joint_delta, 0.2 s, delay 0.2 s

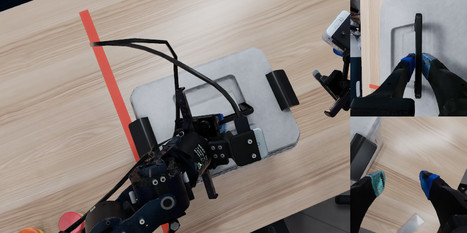R joints 27 94 -61 95 69 13 -16, 288 -327 178, 56 15 -82, 45 -88 14, 44. L joints -35 -10 70 96 -5 -22 49, 266 -132 174, 39 -62 -68, -85 3 -52, 7. Camera 134 -7 817, 25 -10 -96, -37 -93 0

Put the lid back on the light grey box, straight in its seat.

R500500500500500500500499 L501499504500503504497529
